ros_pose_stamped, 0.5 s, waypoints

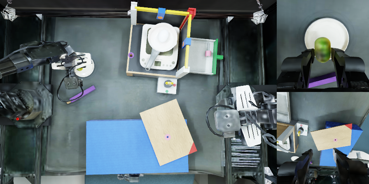R -32 -256 297, -6 32 -95, -99 -15 1, 45. L 174 249 53, -2 2 -100, 15 -99 -3, 30. Camera -4 5 848, 8 -2 -100, 0 -100 2
right_pose: {position: {x: -0.0325, y: -0.2559, z: 0.2974}, orientation: {x: -0.746, y: 0.646, z: 0.127, w: 0.102}}
right_gripper: {position: 0.0454}
left_pose: {position: {x: 0.1738, y: 0.2491, z: 0.0531}, orientation: {x: -0.997, y: -0.077, z: 0.009, w: 0.013}}
left_gripper: {position: 0.0295}

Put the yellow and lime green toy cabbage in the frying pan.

right_pose: {position: {x: -0.0325, y: -0.2559, z: 0.2972}, orientation: {x: -0.746, y: 0.646, z: 0.127, w: 0.102}}
left_pose: {position: {x: 0.1780, y: 0.2425, z: 0.0617}, orientation: {x: -0.997, y: -0.077, z: 0.002, w: 0.001}}
left_gripper: {position: 0.0000}
